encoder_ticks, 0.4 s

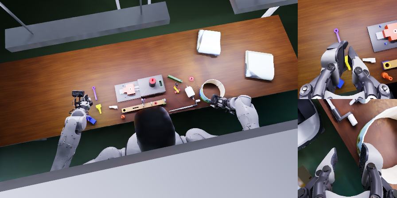R joints -38 27 14 -96 -56 -57 -21, 242 -513 133, 31 49 -82, 86 -51 2, 41. L joints 7 16 -16 -129 -6 12 -36, 421 373 294, 76 -15 -63, -20 -98 0, 0. Camera 63 16 1425, 23 -4 -97, -20 -98 -1
1612,2358,2204,956,1406,1403,1808,41,2126,2228,1864,577,1982,2182,1637,0

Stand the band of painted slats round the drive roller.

1320,2300,2411,1119,1318,1405,1670,40,2126,2228,1864,577,1982,2182,1637,0
